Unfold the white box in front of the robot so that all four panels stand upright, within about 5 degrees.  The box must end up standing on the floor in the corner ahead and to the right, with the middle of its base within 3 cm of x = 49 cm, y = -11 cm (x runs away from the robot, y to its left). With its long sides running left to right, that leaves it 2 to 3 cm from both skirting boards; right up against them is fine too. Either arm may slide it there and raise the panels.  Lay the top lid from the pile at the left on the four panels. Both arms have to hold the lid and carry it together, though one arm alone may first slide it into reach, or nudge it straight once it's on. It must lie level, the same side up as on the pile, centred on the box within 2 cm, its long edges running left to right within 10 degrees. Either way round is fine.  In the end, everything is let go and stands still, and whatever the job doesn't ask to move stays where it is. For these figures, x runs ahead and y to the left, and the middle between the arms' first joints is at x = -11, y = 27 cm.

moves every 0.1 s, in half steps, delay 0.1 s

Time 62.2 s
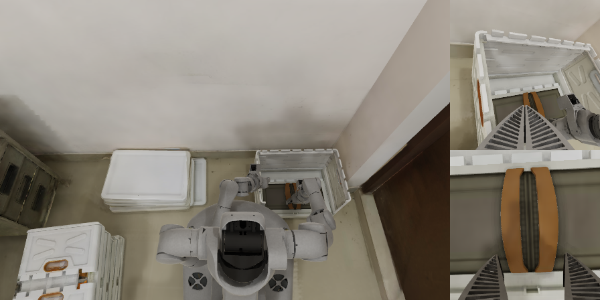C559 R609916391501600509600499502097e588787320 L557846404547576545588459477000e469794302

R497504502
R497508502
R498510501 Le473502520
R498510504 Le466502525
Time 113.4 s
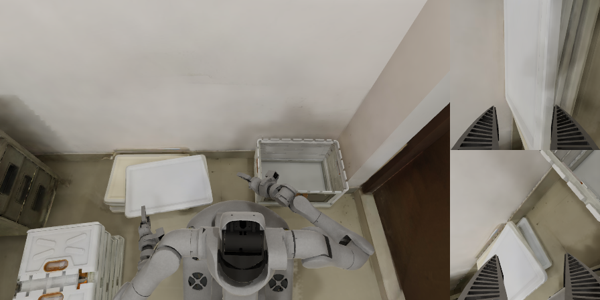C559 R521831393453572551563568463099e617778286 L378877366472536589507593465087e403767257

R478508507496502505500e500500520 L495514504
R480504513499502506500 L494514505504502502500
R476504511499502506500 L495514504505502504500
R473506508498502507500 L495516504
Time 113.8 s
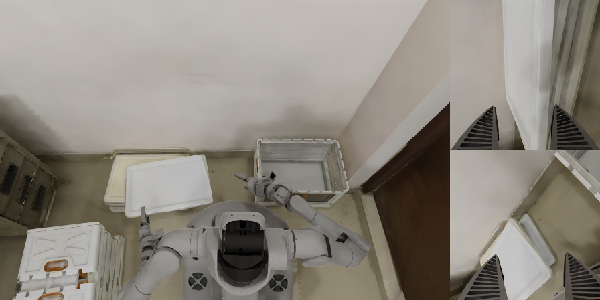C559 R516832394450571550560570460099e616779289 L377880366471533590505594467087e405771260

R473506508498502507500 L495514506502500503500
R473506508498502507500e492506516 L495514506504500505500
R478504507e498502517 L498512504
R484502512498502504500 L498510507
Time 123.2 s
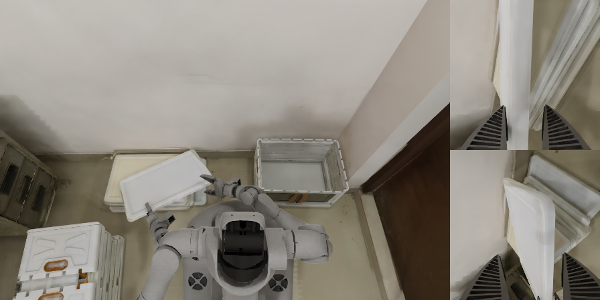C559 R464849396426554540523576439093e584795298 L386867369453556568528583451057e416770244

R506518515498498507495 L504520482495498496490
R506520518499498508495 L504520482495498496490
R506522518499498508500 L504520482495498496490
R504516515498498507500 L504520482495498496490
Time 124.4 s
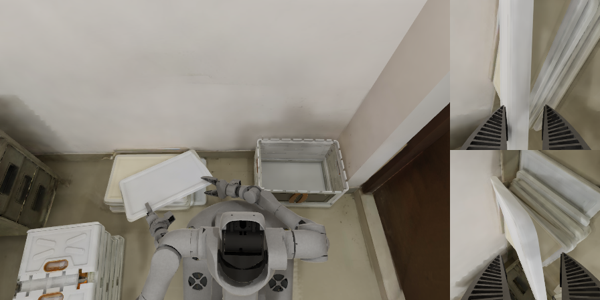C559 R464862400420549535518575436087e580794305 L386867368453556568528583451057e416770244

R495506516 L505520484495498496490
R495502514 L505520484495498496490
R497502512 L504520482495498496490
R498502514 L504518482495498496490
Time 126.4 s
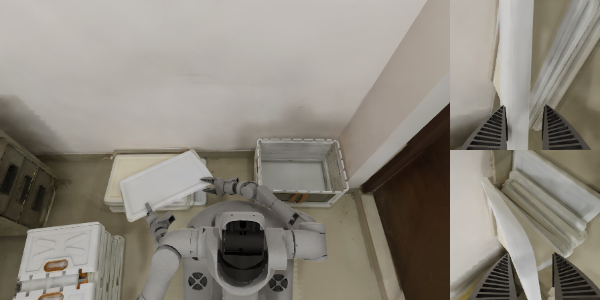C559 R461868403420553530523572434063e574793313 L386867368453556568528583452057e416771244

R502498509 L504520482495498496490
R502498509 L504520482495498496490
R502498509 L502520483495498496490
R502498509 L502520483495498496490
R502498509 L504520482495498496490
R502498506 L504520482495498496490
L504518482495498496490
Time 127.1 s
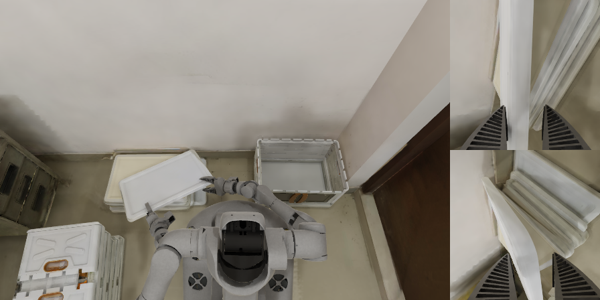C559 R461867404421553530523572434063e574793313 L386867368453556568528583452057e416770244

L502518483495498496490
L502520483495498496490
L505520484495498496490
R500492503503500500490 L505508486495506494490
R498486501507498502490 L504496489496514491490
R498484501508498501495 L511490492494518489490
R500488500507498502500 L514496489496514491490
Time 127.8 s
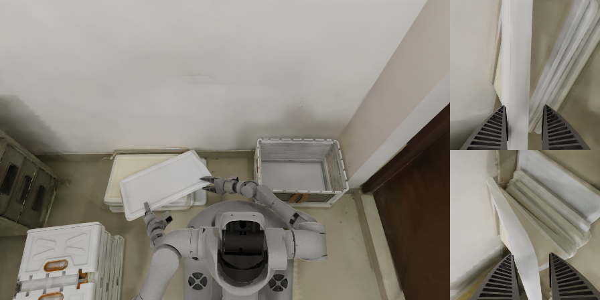C559 R461865404420551531523574437053e575793313 L385863369459557571527582450055e412765242

R500484500507500502460 L517494490500514490460
R500476497507498502460 L517490492503514488460
R499474496508498501460 L518488491503514488460
R501482502507500502460 L516492495503510490460
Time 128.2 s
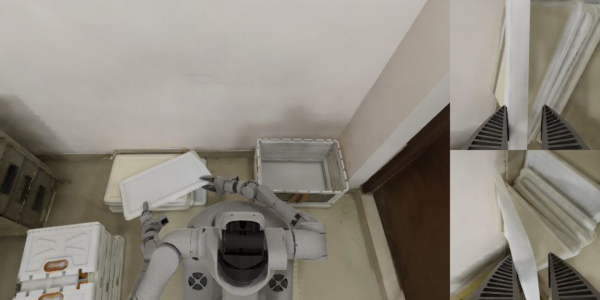C559 R461861404419549533523577441050e577793311 L386860368469558575529581449053e409757238

R505480504504502502460 L519486498504508495460
R510472503506502501490 L518478501504506495490
R511468504506502501490 L521472502504506495490
R512472503506504501490 L523474500505508496490
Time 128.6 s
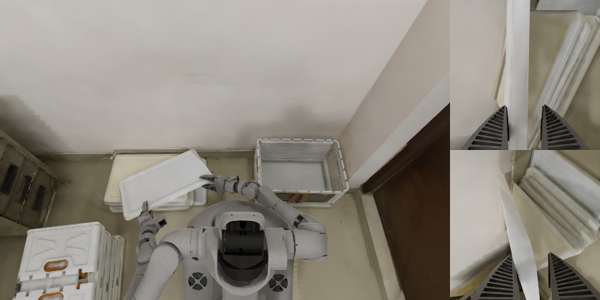C559 R461857404419548534522579443050e579793310 L387857368473557578529582450053e407753236

R514474505506504501490 L523474500506508495490
R514474502 L521472502506508495490
R518474504506504501490 L525474504505506496490
R522478503507506500490 L528476501504504499490
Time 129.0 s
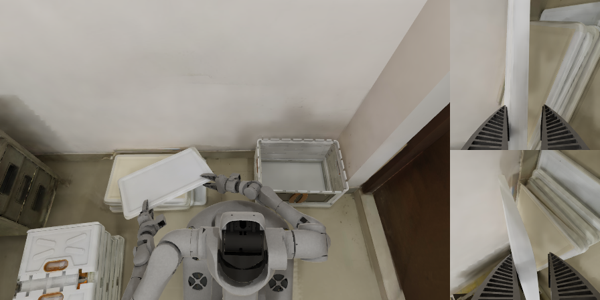C559 R463852404419546537521581445050e582793307 L390852368478554581529583452052e407749234

R524478502507506500490 L528476501507504500490
R524478502507506500490 L528476501507504500490
R525478504508506501490e512504469 L528476504506506501490
R525478504508506501490e512502469 L528474504506506501490
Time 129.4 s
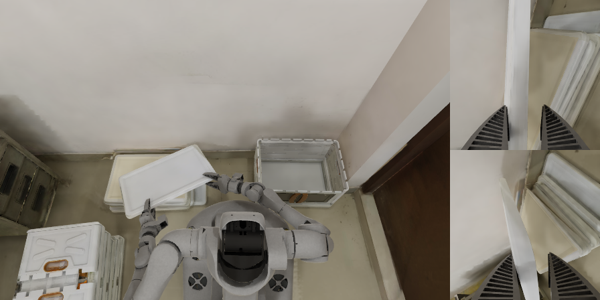C559 R468847404421545542519583448050e586793302 L394846369479551584527585455052e408747232

R517484500506504501490 L523482500506504501490
R521486502507506500490 L524484499506504501490
R525482504507506500490 L530480503506504501490
R527482502507506500490 L530478503506504501490
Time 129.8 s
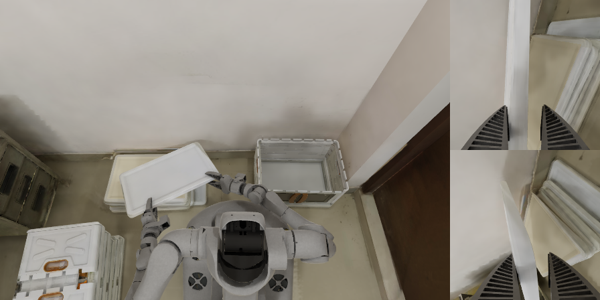C559 R471844404422543546518585451050e589793298 L397844368480548586526587457052e409746231

R527480502507506500490 L530478503506504501490
R526480501507506500490 L530478503506504501490
R527480502507506500490 L530478503506504501490
R521484502507506500490 L524482502
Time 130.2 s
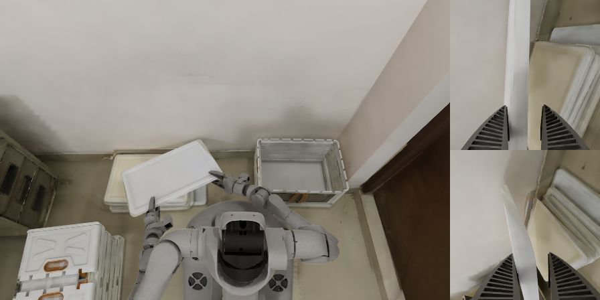C559 R477840404425541551517587454050e592793294 L402839369482544588524589460052e410745229

R523486500506506501490 L524484502504502502490
R526486501506506501490 L527484502504502502490
R527484500506504501490 L528482504506502501490
R527482500507504500490 L528482504
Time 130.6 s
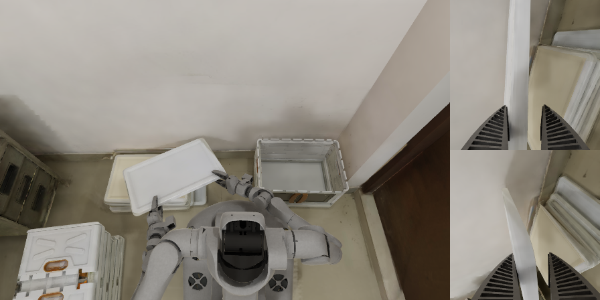C559 R481838404426540555516589456050e595792290 L407837369482542589523590462052e411745228

R527482500507506500490 L528482504504504502490
R529484498504506499490 L528482504
R522488499 L524486502
R522488499504504499490e505498476 L525486504503502500490
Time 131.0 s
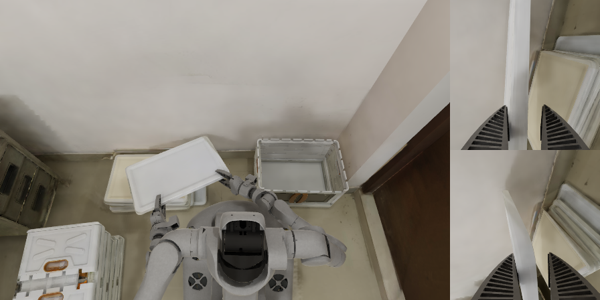C559 R486835404428539558515590458049e598791287 L411834369483540590522591464052e412746227

R526488498504506499490e505496474 L526488505504504502490
R528486497506506501490 L526486505
R527486500506506501490 L528484507504504502490
R528484501506506501490 L528484507
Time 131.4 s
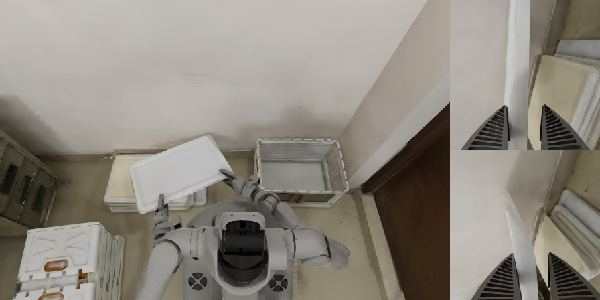C559 R492833404431538562514591460049e600789283 L416832370484538591520592465052e413746227

R530484500504506499490 L529484508
R523486500503506500490 L525486506503502500490
R522488499503504500490 L522488506503504500490
R524488499506506501490 L524486509
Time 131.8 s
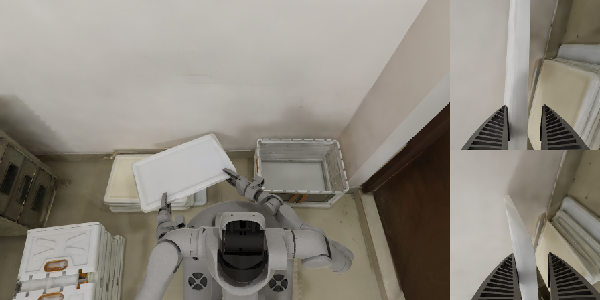C559 R496831404433537565513591461049e602788280 L420830371485537592520592466052e414747227

R530486500506506501490 L528486511504504502490
R530488500503506500490 L530488510503504500490
R529486498503506500490 L528486511503504500490
R530486500503506500490 L528484511504504502490
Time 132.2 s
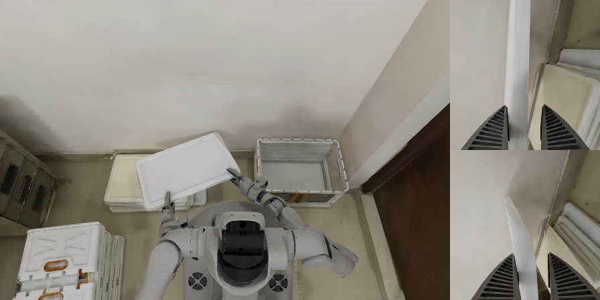C559 R501830403436536568512592462049e605786277 L424829372487536592518592467052e414748227

R523490500503506500490 L522488509
R522490499503506500490e500496477 L522488509503504500490e493502508
R527488500503506500490 L526488511503506500490e492504509
R529490498503506500490 L530488513503506500490
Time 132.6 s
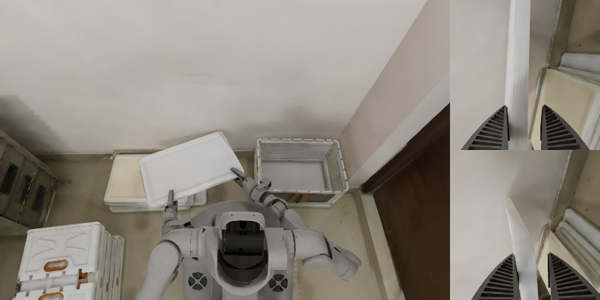C559 R506828403439536571511592463049e606785273 L428827373489535593517593467052e414749228

R530490500503506500490 L530488513
R530490500503506500490 L528488511503504500490
R526490498503506500490 L526488511
R523492498503506500490 L523490510501504502490
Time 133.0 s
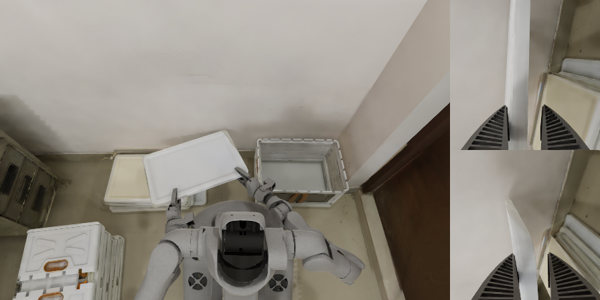C559 R513827403442535574510593464049e608783270 L434826375491534594516593468052e414751229

R514494499 L514490509
R512494499 L515492506
R516494501503502500490 L518494507503504500490
R516494498 L516494508
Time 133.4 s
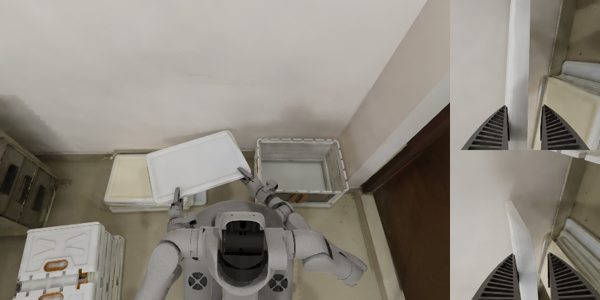C559 R516827403444535575509593464048e609782269 L436825376492534594515593468052e414752230

R516494498503504500490 L516494508
R514494499e498498487 L516494508
R513494500 L515494506500502500490
R509494498500502500490 L512494506
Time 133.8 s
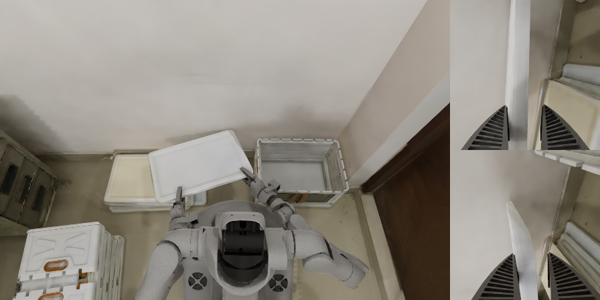C559 R519826403446534577509593465048e610780267 L439825377494533594515594468052e415753230

R509494498 L509494506503502500490
R509494498501502502490 L511494504
R507496500 L511494504501504502490
R507496500501502502490 L509494506
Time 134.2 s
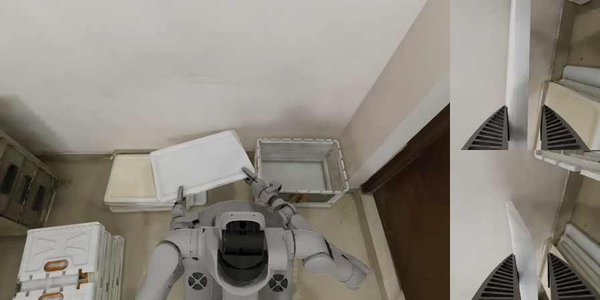C559 R521826403447534577509593465048e610780266 L441825378494533594515594468052e415754231

R508496501 L511496504
R510494500502502499490 L512496506
R510494500 L512496506
R507494500503502500490 L511494504
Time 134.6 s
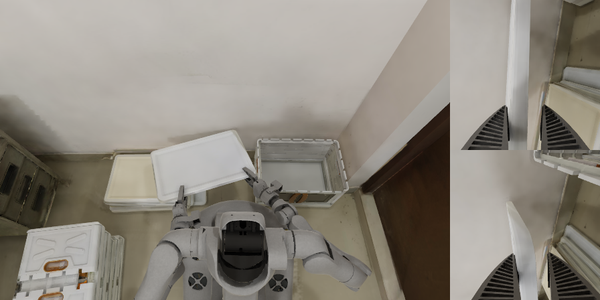C559 R522826403448535578509593464048e611779265 L442825378495533594514594468052e414755231

R507494500 L510494503
R507494500 L511494504502502499490
R507494500501502502490 L511496504
R506494501 L508496504
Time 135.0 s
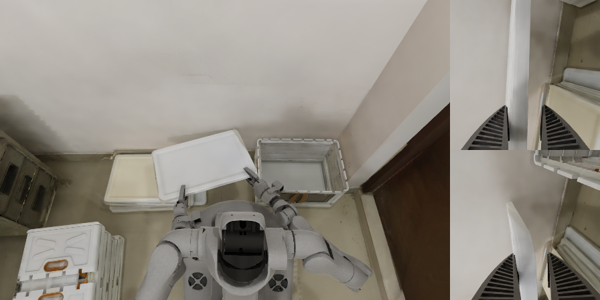C559 R524826403448534579508593465048e611779264 L443825379495533594514594468052e415755231

R503494500 L507496502
R503494500 L506496501
R500494500 L506496501
R500494500 L504496502
R500494500 L504496502
R500494500 L504496502
R500494500 L504496502
R500494500 L504496502
R498494501 L503498500
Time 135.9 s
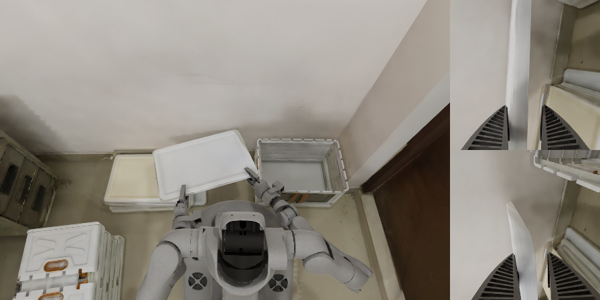C559 R524826403449534579508593465048e611778264 L444824379496532595514594469052e415756232

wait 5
R510496500500502500490 L512498503500504500490
R522496499 L523496508
R530496497502504499490 L530498510500506500490
R529496496 L527498510
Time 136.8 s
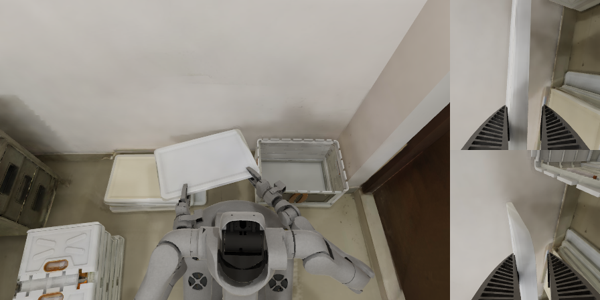C559 R527825403450534580507593465048e612777263 L447823380498532595514594469052e415757232

R529498496500504500490 L527498510498504501490
R526498495 L527498510498504501490
R525498494502502499490 L524498509
R525498494502502499490 L524500509500504500490
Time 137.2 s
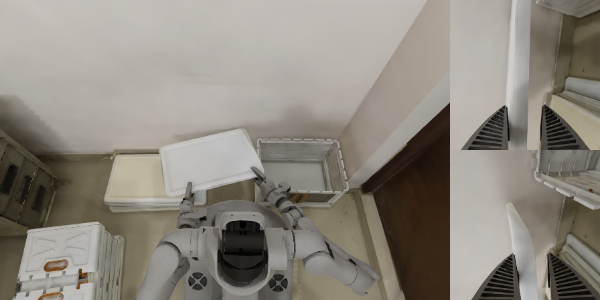C559 R535824403453533582506594465048e615774261 L453822382500532595512594468052e415760234

R525498494500502500490 L524500509
R526500495500504500490 L526500508500504500490
R525500494e501490484 L524500509500504500490
R525500494500502500490 L526500508
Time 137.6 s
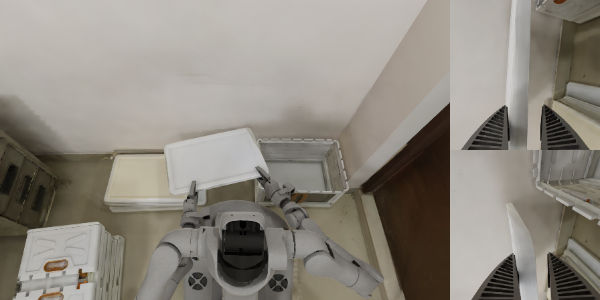C559 R540823403455533583505594466048e616772259 L458822384503531595512594469052e416762236

R527502492500502500490 L526502508498504501490
R524502492500502500490 L524502509
R524502495499502498490 L524502509498504501490
R524502495499502498490 L524502509
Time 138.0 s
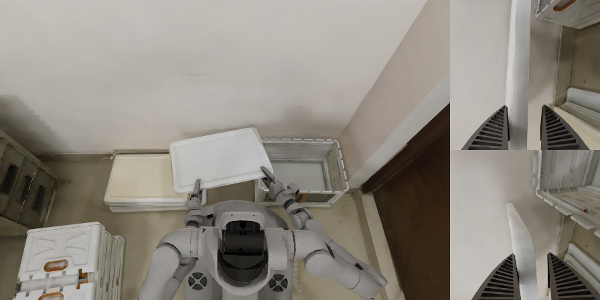C559 R546823402457533584504594465048e617769256 L464821386505532595511594468052e418766238

R525502494500502500490 L524500509500504500490
R524502492 L524502509500504500490
R527504492500502500490 L527504510498504501490
R527504492499504498490 L526502511498504501490
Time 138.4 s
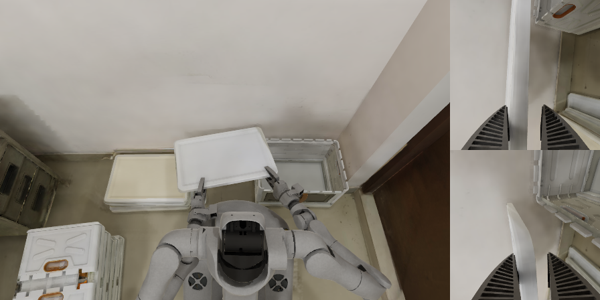C559 R552822402459532585503594466048e619767255 L469821387508531595510594468052e419768239

R524504492 L524502509
R525502494499502498490 L524502509500504500490
R525504494500502500490e496496485 L524502509
R525506494e494496485 L526504511498504501490
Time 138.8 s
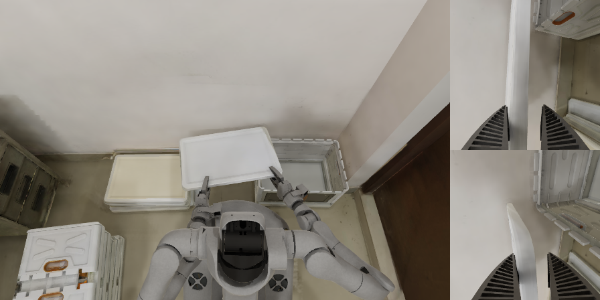C559 R557822402461533586502594466048e619765253 L474820389510531594509594468052e420771241

R525504494500502500490 L526504511498504501490
R525504494499504498490 L526502511500504500490
R527504492 L527502510500504500490
R527504492500504500490 L527500510500504500490
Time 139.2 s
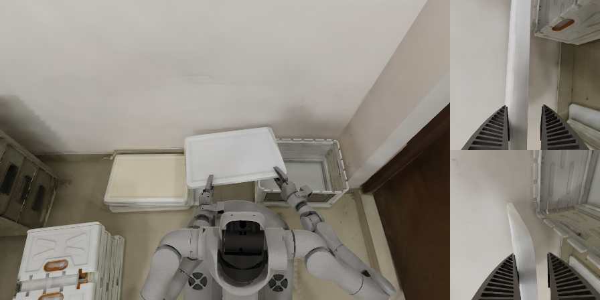C559 R564821401464533587501594466048e619763250 L481820391513531594509594468052e422775244

R525504494 L527502510498504501490
R526506495497502500490 L529502508498504501490
R526504495 L529502508
R526506495499502498490 L529504508500504500490
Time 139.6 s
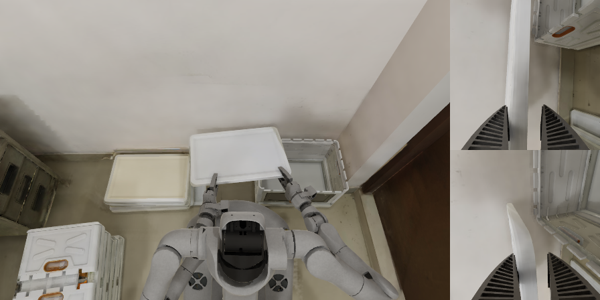C559 R569821401466533588500594465048e619762249 L485820393515531594507594467052e424777246

R525506494 L527504510e503514518
R527504492500502500490 L527502510500504500490
R525506494e493500488 L526502508
R524506495498502501490 L526504508498504501490
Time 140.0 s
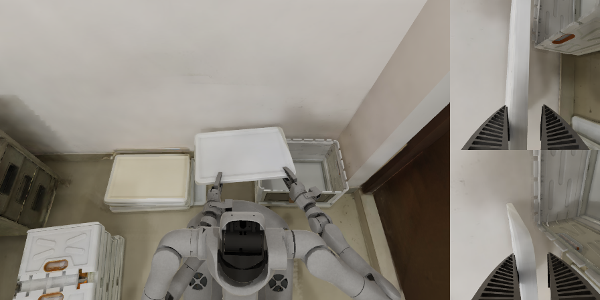C559 R576821401468532589499594466048e619760247 L492820395517531594507594468052e426780250

R525506496 L526504508
R526506495 L529504506
R526504495499500498490 L529504506
R525504496 L528506507500502500490
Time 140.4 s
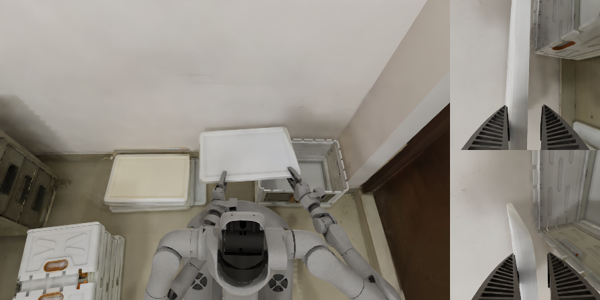C559 R581821401469533589499594465048e619760246 L497820396519531593506594467052e429783252

R524506495500500500490 L526504508
R524506495 L525502506
R525504496499500498490 L526504505
R523504498 L526504505498502501490
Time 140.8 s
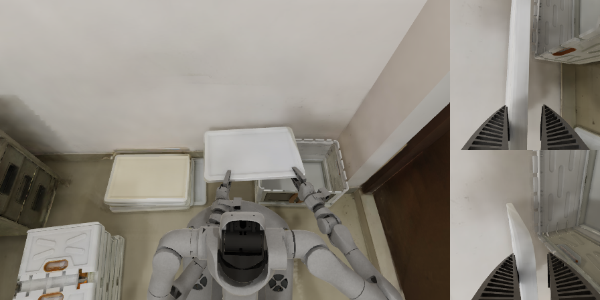C559 R587821401470532590498594466048e619759246 L503820397520531593506594468051e432785254

R523506498 L526504505
R526506498500500500490 L529504506
R526506498e496504498 L529504506
R526504498 L526506505
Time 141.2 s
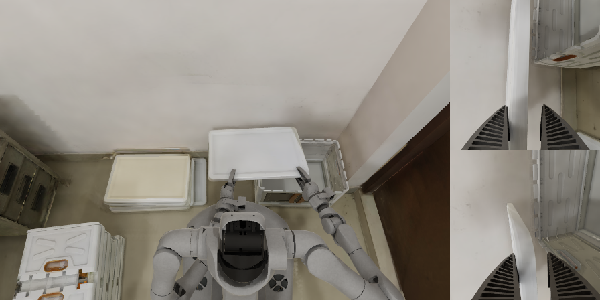C559 R594821401472532590498594466048e620758246 L510820398521531593505594467051e437788256

R523502500 L525504506
R523504500497500500490 L525504506499500498490
R523502500 L526504505
R524504499 L528504504
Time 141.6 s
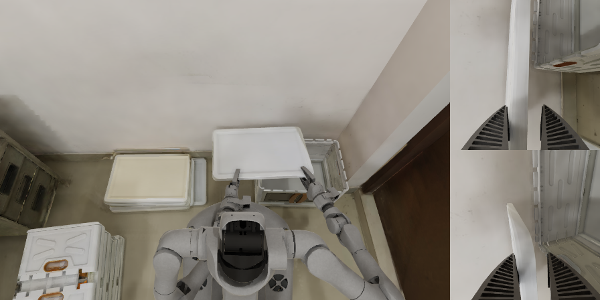C559 R599821401472533590498594465048e620758247 L515820399521531593505594467051e441790258

R526506498 L528504504498502501490
R526504498 L528504504
R526504498 L529504506
R524504499e498506501 L526504505
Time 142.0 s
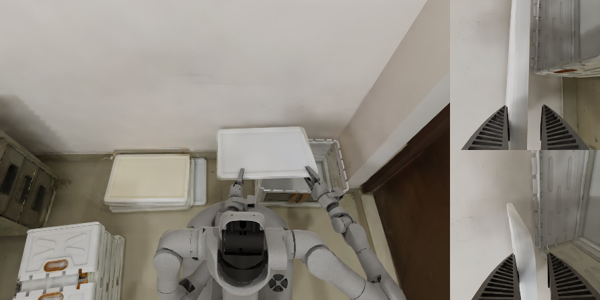C559 R605821401472533590498594465048e621758248 L521820400522531592505594467051e446791260

R523504498500500500490e497506502 L525504504
R523502500 L525504504
R526502501 L528504504
R526500501 L529502506
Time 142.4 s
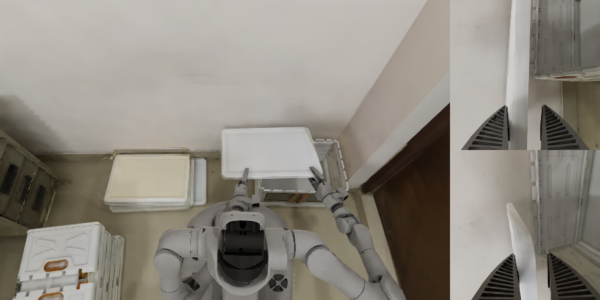C559 R610822401473533590497594465048e621758248 L526820400522531592504594467051e450792261

R524500502 L526502505499502498490
R524500502 L526502505
R527500502 L528502504
R527500502499500498490 L528502504
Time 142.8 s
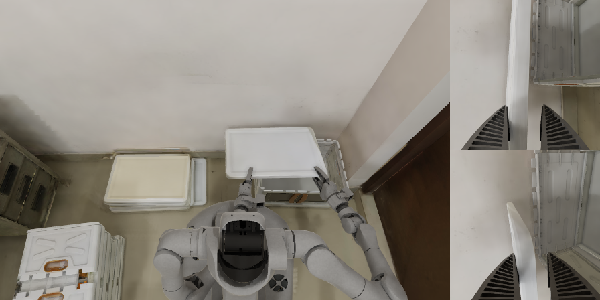C559 R616822401473533590497594465048e622758250 L532820401523532592504594467051e454793263

R526500501 L528502504
R527502500 L530502503
R526502501 L528502504
R524500502e499508508 L528500504
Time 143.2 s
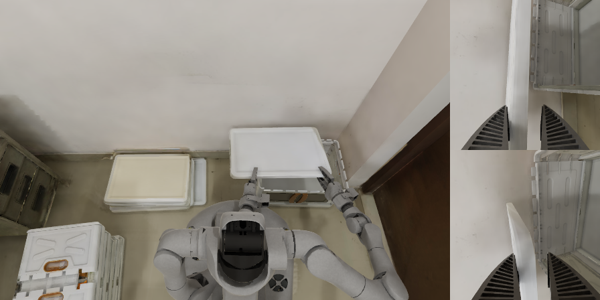C559 R622822401474534590497593465048e623758252 L538821401524532592504594466051e458793265

R524498502e499508508 L528498504
R523500500500500500490 L525500504
R524502499 L527502502498502501490
R527500500 L530500503
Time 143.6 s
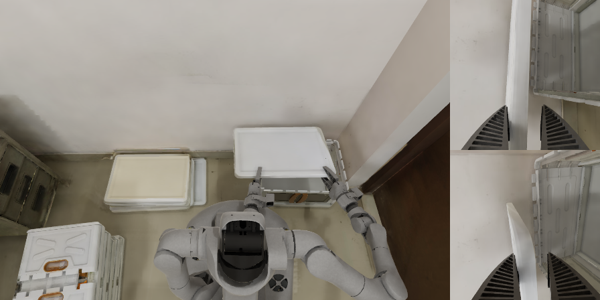C559 R628822401474533591496593465048e624759254 L544820402524532592504594466051e463793268

R527500500 L530502503
R527500500 L528502501e514504525
R527498500499500498490 L528502501e512506529
R527500500 L528504504
